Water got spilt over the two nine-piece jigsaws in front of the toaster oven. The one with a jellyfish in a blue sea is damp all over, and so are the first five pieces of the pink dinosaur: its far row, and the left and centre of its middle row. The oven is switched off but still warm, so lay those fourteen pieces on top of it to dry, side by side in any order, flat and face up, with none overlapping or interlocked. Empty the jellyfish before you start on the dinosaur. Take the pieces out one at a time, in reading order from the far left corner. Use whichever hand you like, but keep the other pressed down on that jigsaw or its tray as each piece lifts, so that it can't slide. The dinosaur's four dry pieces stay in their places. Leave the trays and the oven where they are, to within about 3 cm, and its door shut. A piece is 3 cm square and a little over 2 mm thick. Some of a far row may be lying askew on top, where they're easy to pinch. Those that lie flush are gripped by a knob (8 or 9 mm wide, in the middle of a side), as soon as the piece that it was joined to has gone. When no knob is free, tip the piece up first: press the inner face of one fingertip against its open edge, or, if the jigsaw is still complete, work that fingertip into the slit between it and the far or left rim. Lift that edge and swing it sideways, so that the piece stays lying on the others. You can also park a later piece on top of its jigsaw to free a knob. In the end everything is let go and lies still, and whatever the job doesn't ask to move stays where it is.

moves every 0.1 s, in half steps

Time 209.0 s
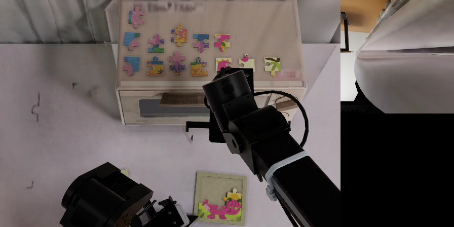C566 R534726348504588547400501506020 L518771317582537543454500589000

R507556470504504502500 L494512498496498504500
R507558472504506502500 L494512498496498504500
R507558474504506502500 L494512498496498504500
R507560476506506502500 L494512498496498504500
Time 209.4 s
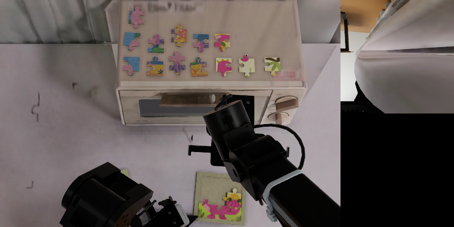C566 R535738342505588546400501508020 L518771317582537543454500589000

R507560476506504502500 L494512498496498504500
R507562476504504502500 L494512496496498504500
R507564476504504502500 L494512498496498504500
R507564476504506502500 L494512498496498504500
